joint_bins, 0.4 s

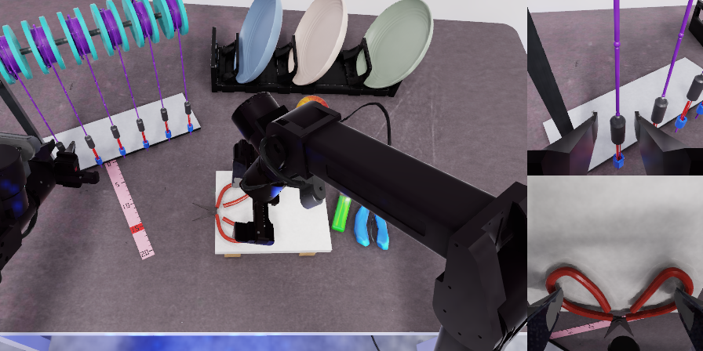R joints 34 110 85 -52 -16 126, 308 -32 86, 0 35 -94, -100 -2 -1, 91. L joints -9 82 32 24 -4 -1, 399 256 117, 90 -8 -43, -9 -100 0, 32. Camera 8 -19 712, 50 -8 -86, -3 -100 8

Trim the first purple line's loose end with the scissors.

128 127 127 129 128 128 254 128 128 128 128 129 128 76
